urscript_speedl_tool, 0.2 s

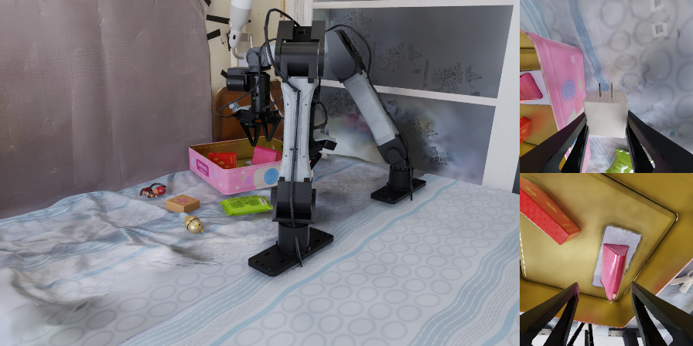R 2 346 1294, 1 100 -2, 63 1 78, 70. L 109 389 1135, -1 98 19, 52 17 -84, 48. Camera 455, 0 33 94, 100 0 0

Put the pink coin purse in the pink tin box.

speedl(in_tool([-0.012, 0.013, 0.001, -0.02, -0.03, 0.12]), a=5) # right
rq_move(72) # right
speedl(in_tool([0.003, 0.002, 0.017, 0.01, 0.01, 0.04]), a=5) # left
rq_move(244) # left
